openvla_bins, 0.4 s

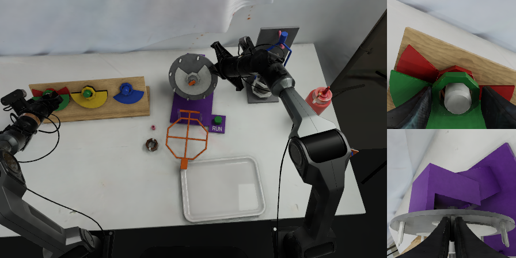R 67 -194 843, -53 -13 84, 53 72 45, 5. L -490 -104 886, -5 -59 81, 90 -37 -22, 45. Camera 871, -1 -42 -91

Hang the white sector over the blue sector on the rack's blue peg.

128 128 128 128 128 128 0 128 128 128 128 127 128 148
